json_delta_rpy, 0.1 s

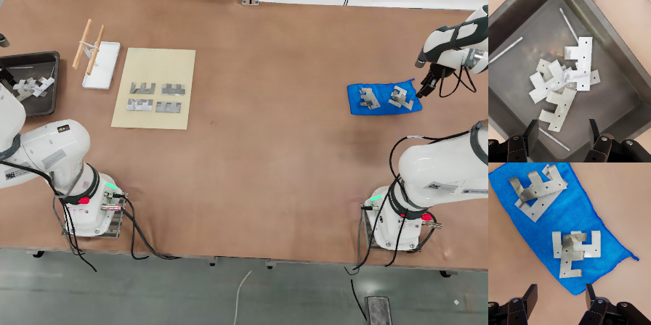R 429 -661 118, 0 0 -100, 88 -47 0, 62. L 390 906 117, 0 0 -100, -47 -88 0, 63. Camera -285 1 1067, 37 0 -93, 4 -100 2

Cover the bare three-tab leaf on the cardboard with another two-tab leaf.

{"left": {"position": {"x": 1.6, "y": -1.6, "z": -0.7}, "grip": 0.70}}
